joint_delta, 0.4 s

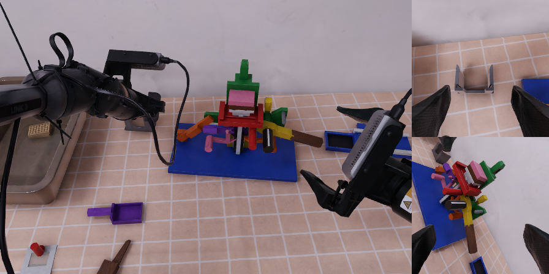R joints 14 86 -22 -21 -47 -40, 352 -155 161, 84 47 -27, 49 -46 75, 100. L joints -15 120 -83 14 17 -21, 531 169 81, 65 -8 -76, -13 -99 -1, 71. Camera 14 18 543, 68 2 -73, -1 -100 -3

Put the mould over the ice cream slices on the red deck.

R500500500500500500501 L514506518487477513501
